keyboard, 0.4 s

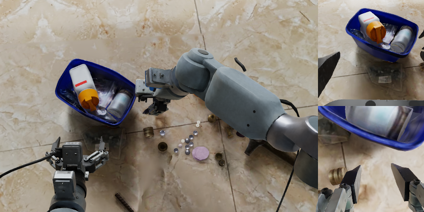R -39 1372 421, -42 91 0, -2 0 100, 44. L -193 1223 292, -1 59 81, 100 -1 1, 101. Camera 1436, 0 96 29, 100 0 0

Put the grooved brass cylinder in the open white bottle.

R> d5 r8 s24 q4 x1
